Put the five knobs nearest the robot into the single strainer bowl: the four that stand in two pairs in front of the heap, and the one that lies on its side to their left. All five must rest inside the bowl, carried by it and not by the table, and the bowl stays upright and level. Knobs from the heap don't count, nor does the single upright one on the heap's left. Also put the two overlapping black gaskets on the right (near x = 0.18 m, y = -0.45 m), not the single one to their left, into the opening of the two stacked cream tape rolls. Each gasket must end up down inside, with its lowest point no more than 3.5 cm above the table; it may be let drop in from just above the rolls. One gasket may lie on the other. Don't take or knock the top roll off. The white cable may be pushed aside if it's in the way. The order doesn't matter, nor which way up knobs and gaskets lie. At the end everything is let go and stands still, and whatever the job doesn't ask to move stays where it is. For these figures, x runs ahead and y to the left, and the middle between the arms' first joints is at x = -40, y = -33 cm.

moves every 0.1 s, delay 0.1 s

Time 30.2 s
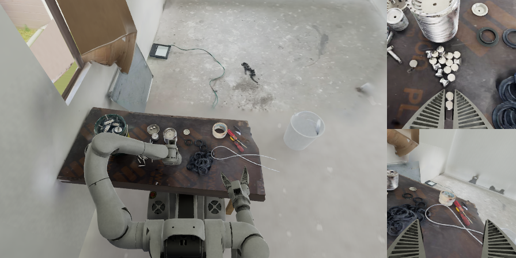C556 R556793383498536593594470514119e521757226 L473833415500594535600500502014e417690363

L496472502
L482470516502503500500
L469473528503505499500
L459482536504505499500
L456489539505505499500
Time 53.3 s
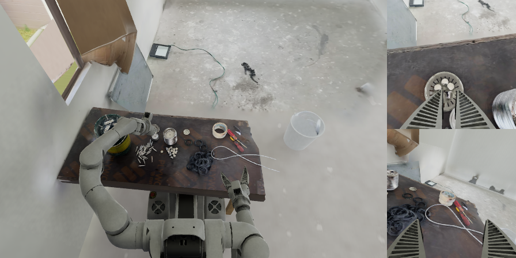C556 R556793383498536593594470514119e521757226 L438826469514586550597499474024e399711359

L506444497
L521449492499502501500
L535459487499503501500e502489500
L549475482498505501495e508499504
L553496475496506502495
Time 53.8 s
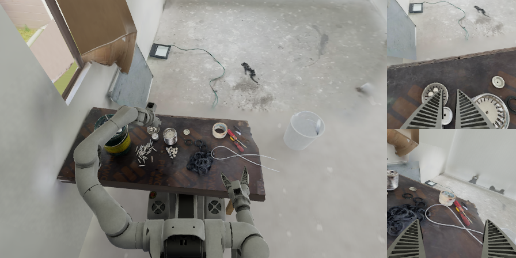C556 R556793383498536593594470514119e521757226 L449803466514586549596500473023e398702358

L556502474496507502494
L557498477497507501494
L557497478497506501494
L558496479497506501495e528504512
L557503480497506501495e530508512
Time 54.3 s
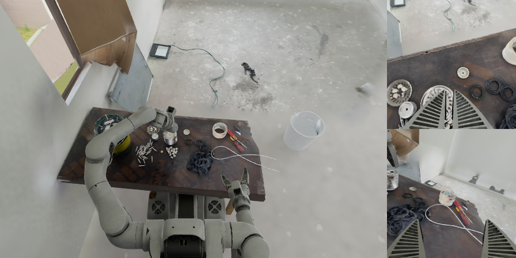C556 R556793383498536593594470514119e521757226 L476802454516589542593500463012e409702363

L554517476496506502500
L551526477497505501500
L550530480498505501500
L544533481497504501500
L542531483498504501500
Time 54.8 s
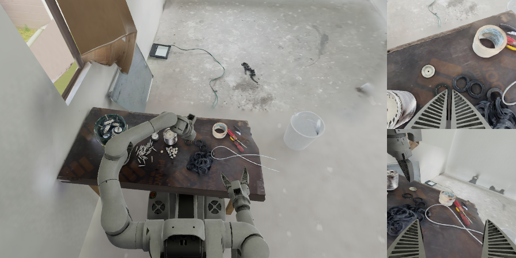C556 R556793383498536593594470514119e521757226 L502812444518592536590500455006e424707368

L535526486498503500500
L531522487498502500500
L521515493
L515511494500502500500e516499500
L507506498e510495499
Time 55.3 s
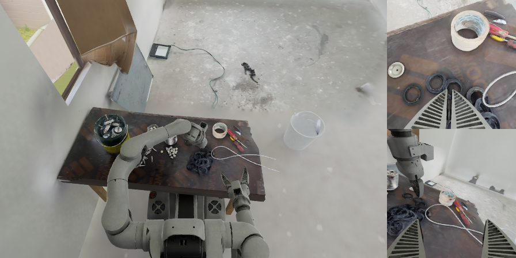C556 R556793383498536593594470514119e521757226 L517824438518593533588500452006e437713369

L505497501
L504496501
L502499500
L501499501
hold
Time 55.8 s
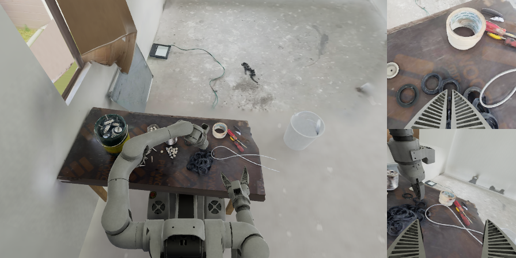C556 R556793383498536593594470514119e521757226 L518824438519593533587500451006e439712369

hold
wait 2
L500501501
L501503502
L502508504
L502513506
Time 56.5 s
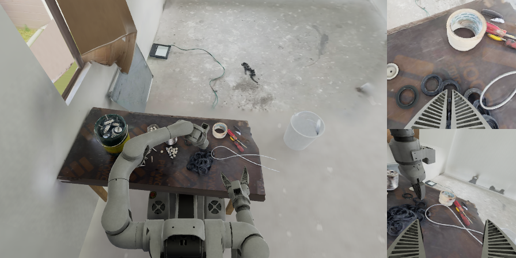C556 R556793383498536593594470514119e521757226 L519825439519592533587500451006e440712369

L502515504
L502515502
L501514501
L501513501
L501510500
